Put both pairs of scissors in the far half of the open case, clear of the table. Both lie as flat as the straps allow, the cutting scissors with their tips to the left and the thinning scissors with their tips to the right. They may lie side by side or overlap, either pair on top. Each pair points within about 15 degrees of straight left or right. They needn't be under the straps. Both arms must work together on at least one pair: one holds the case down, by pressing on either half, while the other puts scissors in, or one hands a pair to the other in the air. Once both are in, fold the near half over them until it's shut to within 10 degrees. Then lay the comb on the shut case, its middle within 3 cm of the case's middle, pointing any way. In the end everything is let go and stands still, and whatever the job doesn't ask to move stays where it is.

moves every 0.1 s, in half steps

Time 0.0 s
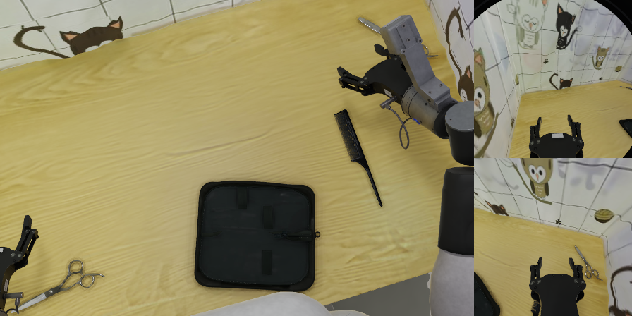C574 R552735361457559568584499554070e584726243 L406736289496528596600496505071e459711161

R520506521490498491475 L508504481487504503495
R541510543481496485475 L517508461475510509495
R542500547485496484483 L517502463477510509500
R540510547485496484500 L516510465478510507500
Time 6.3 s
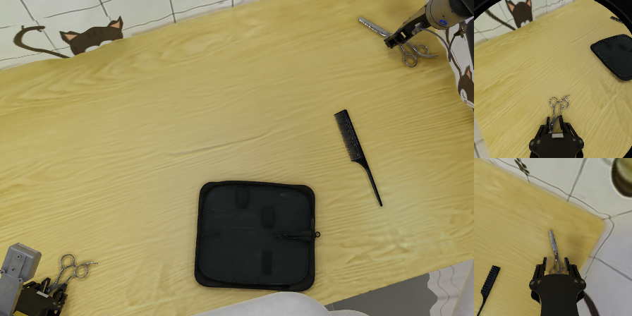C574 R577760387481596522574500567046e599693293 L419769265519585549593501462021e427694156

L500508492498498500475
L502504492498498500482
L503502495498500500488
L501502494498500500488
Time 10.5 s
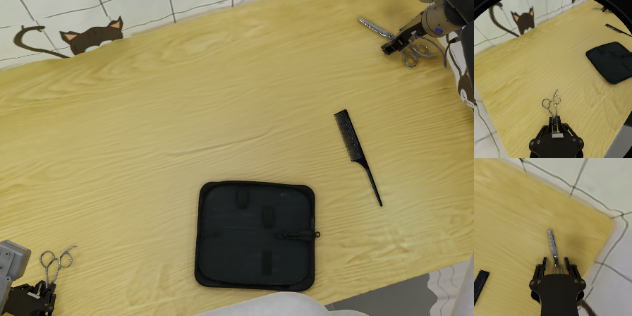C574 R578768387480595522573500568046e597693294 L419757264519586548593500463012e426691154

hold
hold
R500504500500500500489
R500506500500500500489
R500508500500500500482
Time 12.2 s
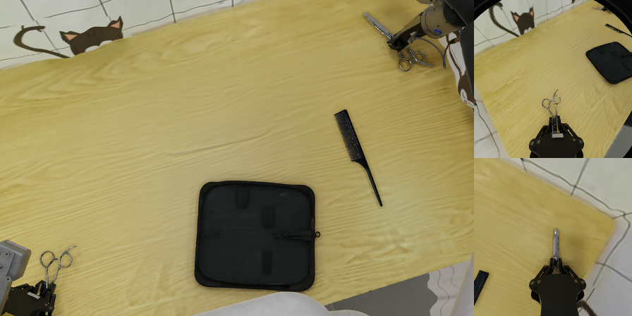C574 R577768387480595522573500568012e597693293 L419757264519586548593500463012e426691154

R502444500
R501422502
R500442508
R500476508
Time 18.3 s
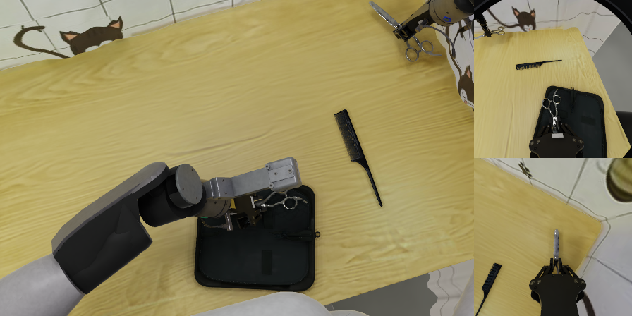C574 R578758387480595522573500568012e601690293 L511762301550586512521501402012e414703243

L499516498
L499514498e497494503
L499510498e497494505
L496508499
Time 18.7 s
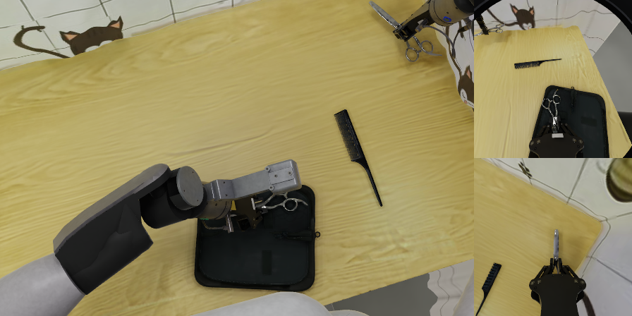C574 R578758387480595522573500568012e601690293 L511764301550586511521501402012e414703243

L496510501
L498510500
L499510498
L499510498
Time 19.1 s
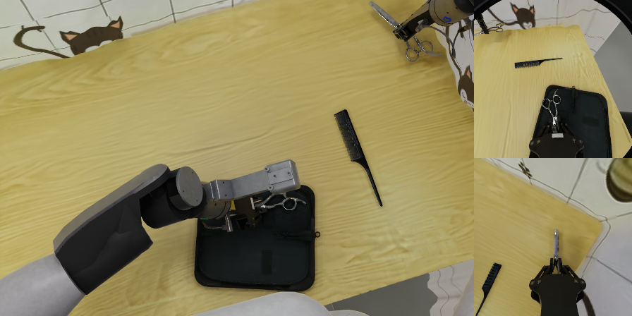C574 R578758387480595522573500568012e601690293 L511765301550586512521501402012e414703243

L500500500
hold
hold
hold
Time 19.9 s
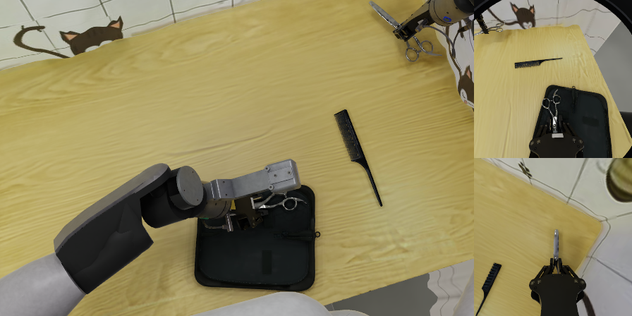C574 R578758387480595522573500568012e601690293 L511765301550586512521501402023e414703243

L500488500
L500476500
L502456500
L500446502
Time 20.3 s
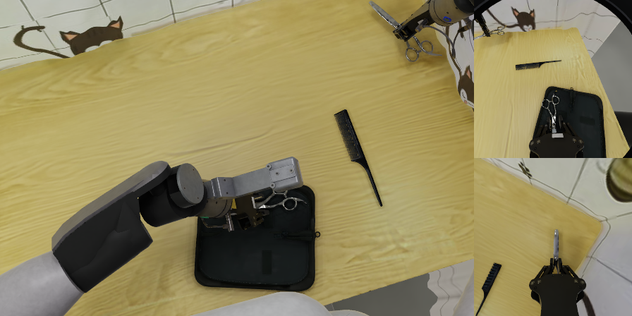C574 R578758387480595522573500568012e601690293 L511760301550586511521500402023e414702244

L499464504
L497486505
L496498501
hold
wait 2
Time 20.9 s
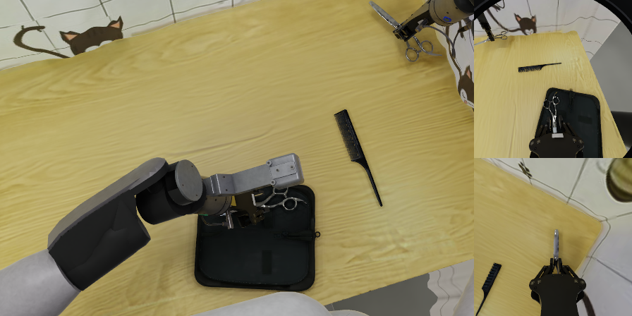C574 R578758387480595522573500568012e601690293 L511757301550586511521501402023e413700244

R488474489498500510490 L493484504498496489512
R476450478497500520490 L486468507497492479512
R476440478498498524490 L481466510495490476508
R470450472499498522490 L477470511493490476500
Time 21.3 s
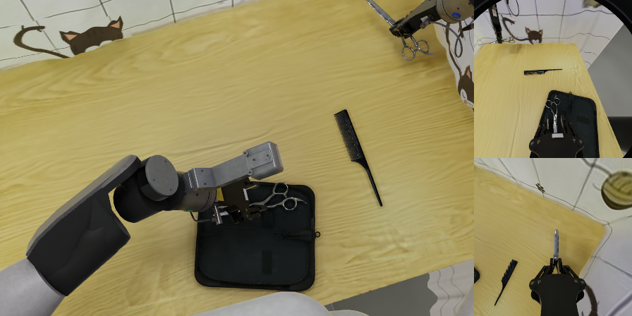C574 R573748383467592520572511569012e605688291 L509750302561578512525495403034e410701239

R458456468499498522490 L473474512494488474500
R453460464496498524490e530490476 L468478515495488476500
R453466464496498524490e530490476 L468480515493490478500
R457474463497498520490 L467480517493488476500
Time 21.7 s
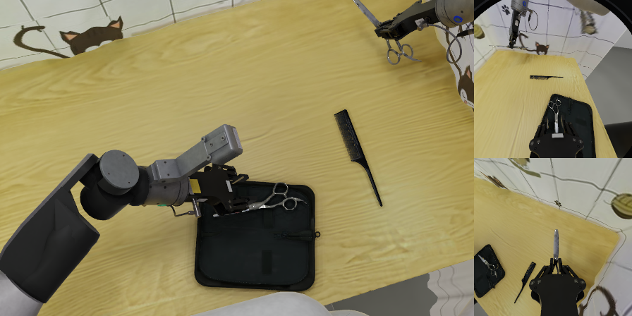C574 R562739377451585518568524570012e610687286 L504745305574566513530486406034e406701232

R449476463497498522490 L465482516495488476500
R447478463497498522490 L464484514493490478500
R443480462498498524490 L465482516493490478500
R441482462496498524490 L465482518495488476500
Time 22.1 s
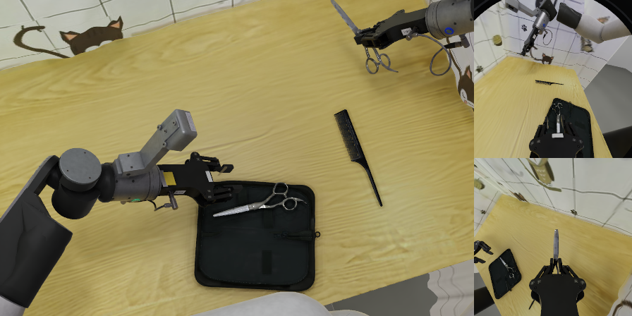C574 R551733370437576517562536570012e612691282 L498740308583553516533477409034e404701226

R439486461496498524490e507516477 L465486516493488476500
R437486463496498524490e506518477 L463488516493488476500
R445490462497498522490 L465486518493490478500
R439488463496498524490 L463486518493490478500
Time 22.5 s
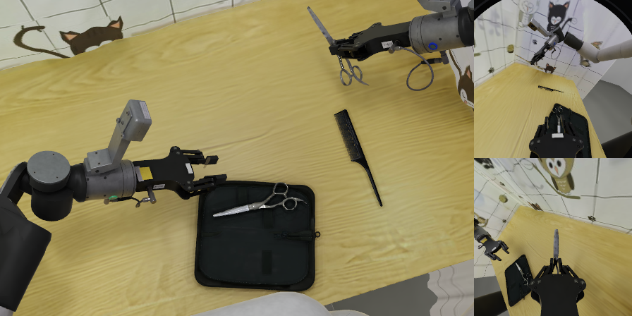C574 R539729363425564515554547570012e612696277 L492735311590539520534466412034e403701222

R435490462496498524490 L462484520495488476500
R435490462496498524490 L463488518493488476500
R435490462496500526490 L465488516493490478500
R435492462496500526490e488530474 L465486518493490476500
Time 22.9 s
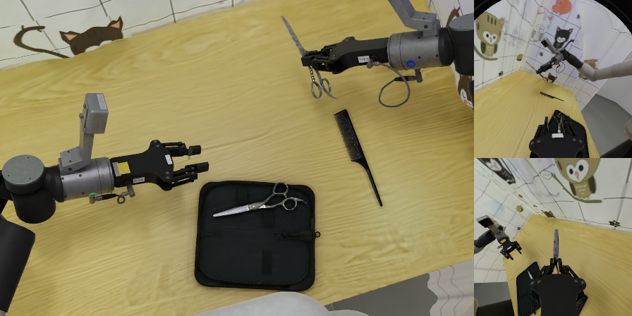C574 R526726356415550513544557569012e608704273 L485731315594524525533457416034e404703220

R435492462496498526490e489524477 L467486519495490476500
R439498463497496522490 L467488519493488476500
R433496462496498524490 L469484517493488476500
R434492464496498526490 L469486517495490476500
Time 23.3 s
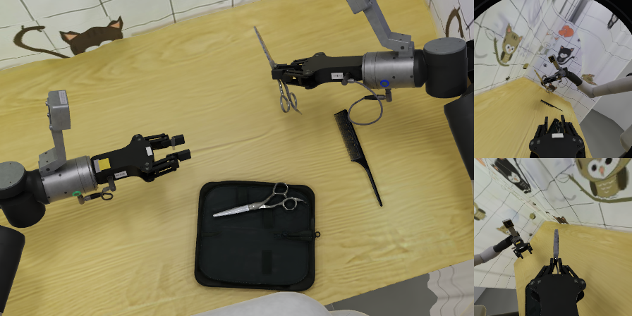C574 R513725349407536511533564569012e604710268 L478728319595508532531448420034e405704218

R434492464496498526490 L469486517495490476500
R434494464496498526490 L466488521493490476500
R434494464496498526490e473528477 L467488519493490476500
R434496464496498524490e471526477 L468486521493490476500
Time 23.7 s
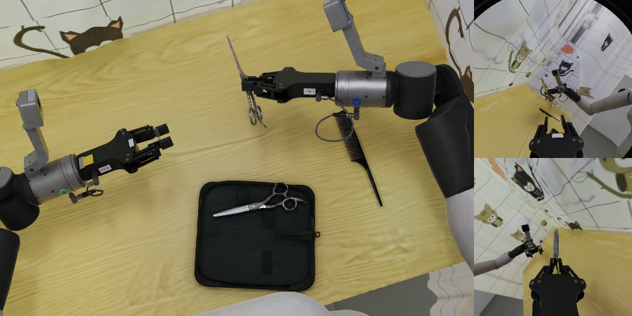C574 R500722343402519510520570568012e597716264 L472724322592493538526440425034e407706218

R433498464496498524490 L469486519493490476500e505504505
R433496464496498526490 L469486519493490476500e503504505
R433498464494498525490 L469490517495490478500
R433500464494498525490 L471488520495490476500
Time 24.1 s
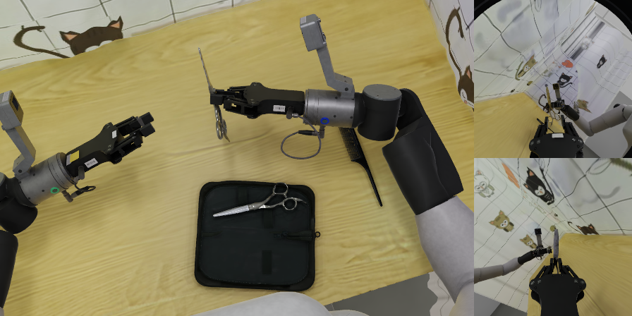C574 R487721337400502509507573568012e590721259 L465720326587479545520433429034e408707219

R436500466494498523490 L473488518495492476500
R458502478497498514490 L483494512495494486500
R467502484497498512490 L491496512496494489500
R468500486497498512490 L493494511497496487500
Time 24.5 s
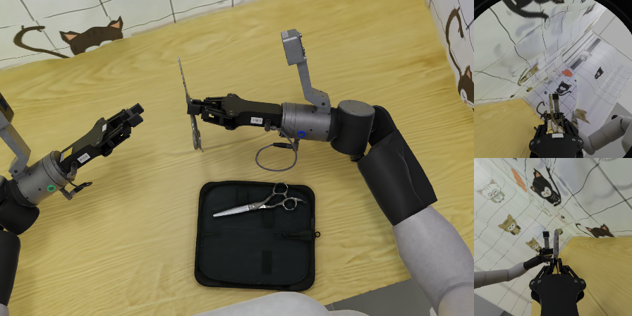C574 R479721333401491508499575566012e583724257 L461718329582471549516429431034e410709219

R464502485497498512490 L495496511496496489500
R472500489500500510490 L496496509496496491500
R478500491498500508490 L498496508498496491500
R481500492499498506490 L499498506499498494500
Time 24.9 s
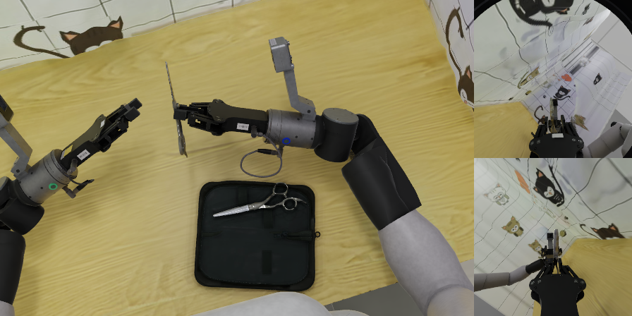C574 R474721331401485507494575566012e579726256 L461717331579466551513427433034e412710220

R483500492499498506490 L499500506499498496500
R485500494 L497498505499498496500
R487500495499500506490 L499498506497498495500
R487500495 L499500506497498495500
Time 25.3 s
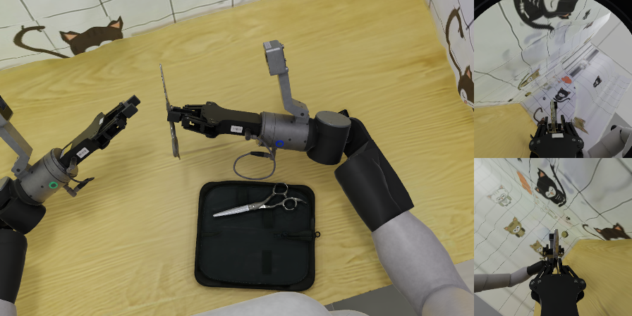C574 R471720330402482507491575566012e578726256 L460716332577465552511426434034e412711220

R487500495
R493500496
R496500499
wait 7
L518498504500500498495
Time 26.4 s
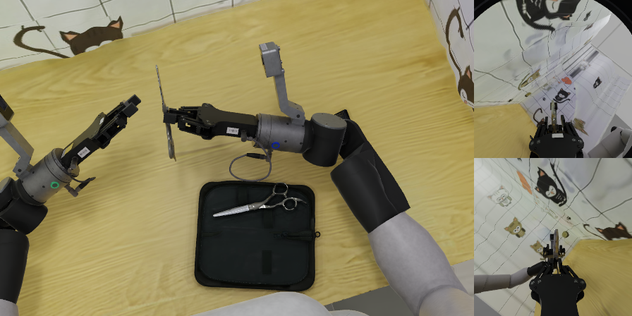C574 R470720330402482507490575565012e577726256 L460716332577464553511426434034e413711220

L531498507500500498495
L532496505
L526498504
L526500504
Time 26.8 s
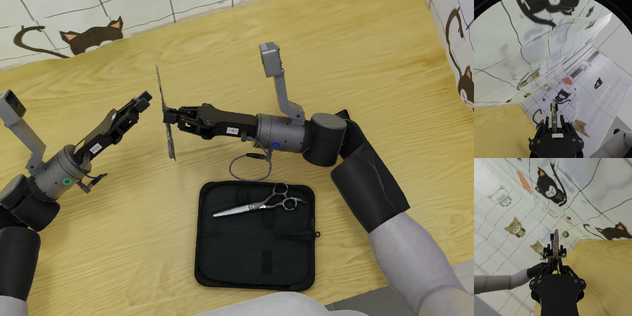C574 R470720330402482507490575565012e577726256 L465716334576463553510425434030e415713221

L526500502
L522500501
L518500502500500498500
L518500502
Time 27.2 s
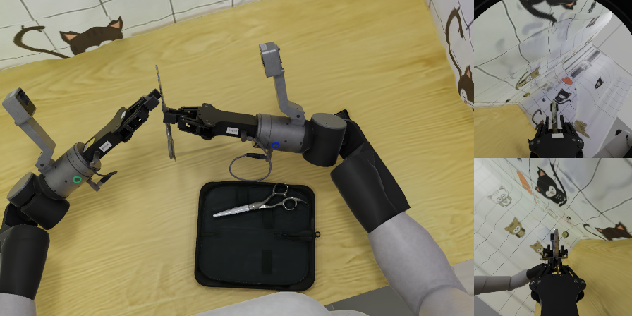C574 R470720330402482507490575565012e577726256 L469716335576463553510425434030e416714222

L518500500
L513498499
L511498498
L508500500
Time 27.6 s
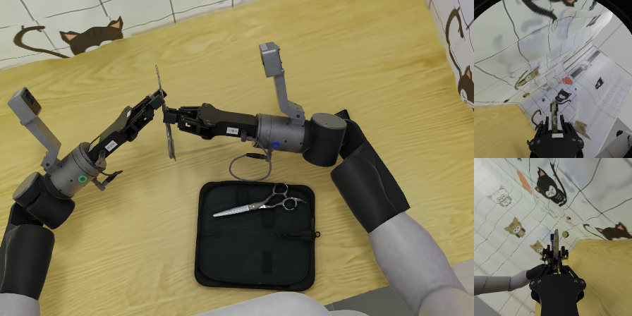C574 R470720330402482507490575565012e577726256 L470716335576463554510425434030e417714222

L507500497
L504500499
L502500499500502502469
L502500499500502502469
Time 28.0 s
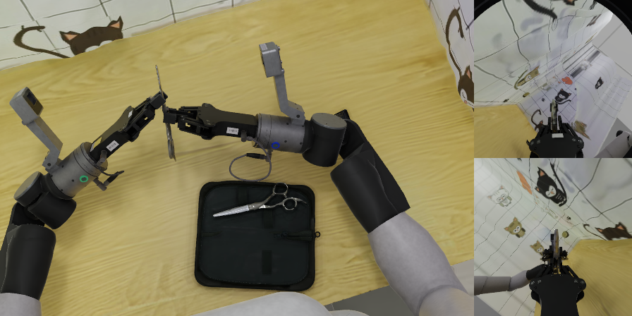C574 R470720330402481507490575565012e577726256 L471716335576463553509425434016e417714222

L502500499500500502482
L502500499502500500487
L502500499502500500487
L502500499500502500487
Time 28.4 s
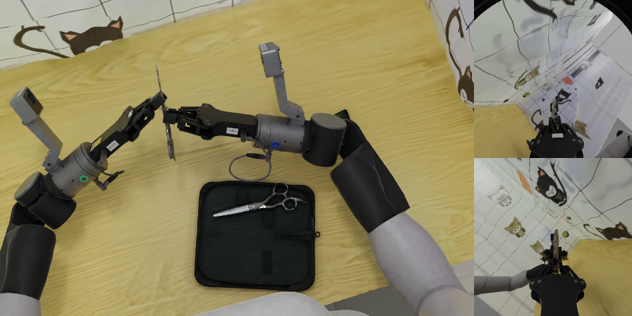C574 R470720330402482507490575565012e577726256 L471716335576463553510425434013e417714222

hold
hold
hold
hold
R500500500500500502514
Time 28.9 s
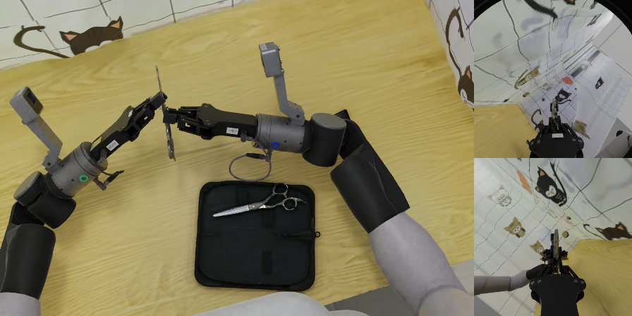C574 R470720330402481507490575565012e576726256 L471716335576463553509425434013e417714222

R500500500500500502514
R500500500500500500512
hold
hold
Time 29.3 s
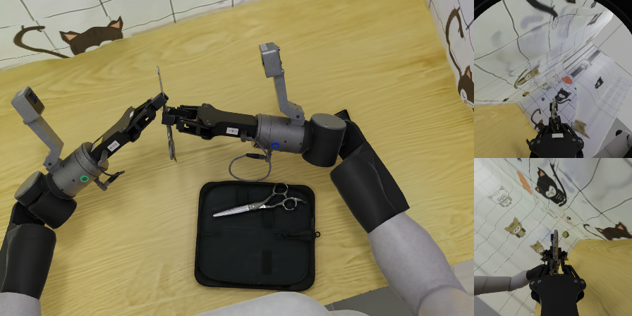C574 R470720330402481507490575565024e577726256 L471716335576463553509425434013e417714222

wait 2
R531502501
R561506504
R548510505
R540512497508496494500 L503510488505504514490
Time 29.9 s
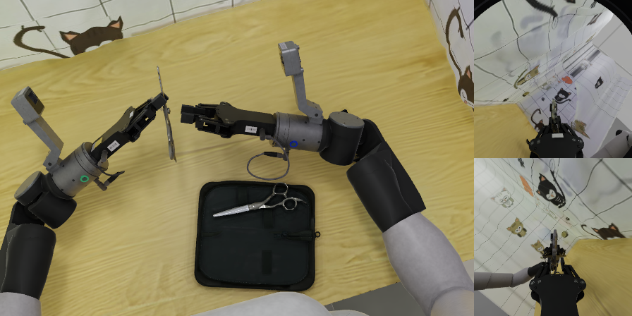C574 R478721330402481506490574566024e582725256 L472716334577464552510426434013e416714222

R547510491515492487500 L506522477508510529490
R558516489521490482500 L517526473509514533490
R559514483520490484500 L529526474511516533490
R558518479520492484500 L537526474511516533490
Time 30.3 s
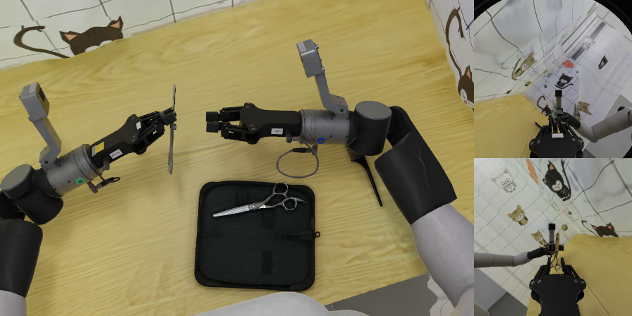C574 R489723327400491497492565575024e592721258 L476722329589481542520434427013e412710223

R557520476520490484500 L537524476509514533490
R555522474520490484500 L538524478509514533490
R553522474519492482500 L538524476509516531490
R552524469519490482500 L538524478509516531490
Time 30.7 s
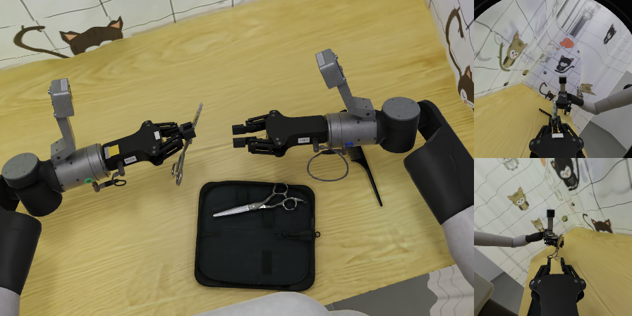C574 R499727322401504490494555583024e602715257 L483727325595500532527445421013e409707225

R552524469520490484500 L540524479509516533490
R551526469520490484500 L540524479511516533490
R549526466518490484500e558450499 L538524476511516533490
R549526466518490484500e560444500 L538524478509514533490
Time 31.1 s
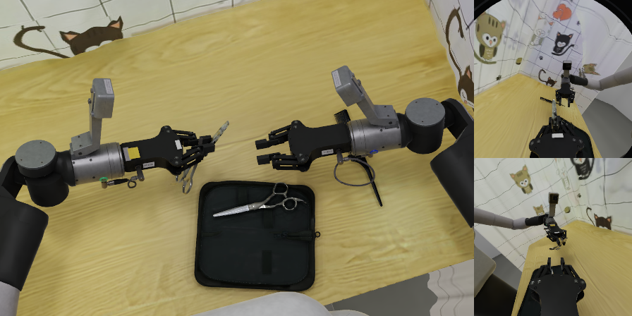C574 R509731316402516485493542590024e611708256 L491733320595522522530458414013e407704228

R550532462519488482500 L540524479509516531490
R547532460519488482500 L540526479509516531490
R546530463519490482500 L540526479509516531490
R546530463518490484500e545442492 L544522478509516531490
